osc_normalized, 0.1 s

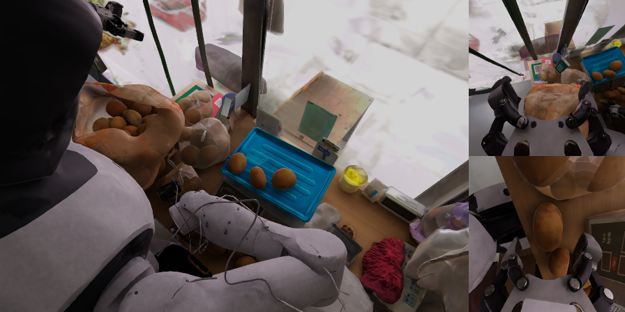R 216 -13 67, 9 33 -94, 96 -28 0, 104. L 460 350 489, 79 -21 -57, -26 -97 1, 120. Camera 60 -326 958, 42 33 -85, 61 -79 0

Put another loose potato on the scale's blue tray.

[-0.002, 0.000, -0.003, 0.000, 0.000, 0.000, -0.74, 0.000, 0.000, 0.000, 0.000, 0.000, 0.000, -1.00]
